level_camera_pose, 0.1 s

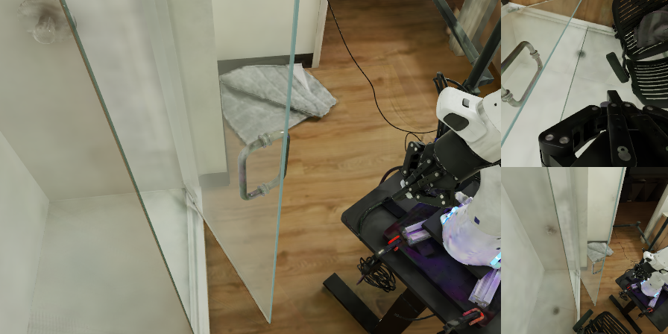R 263 682 418, -45 89 -2, 29 12 -95, 0. Camera 1255, 0 82 57, 100 0 0
R566671354455589498529512405000

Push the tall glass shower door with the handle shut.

R558669364448585499523513404000
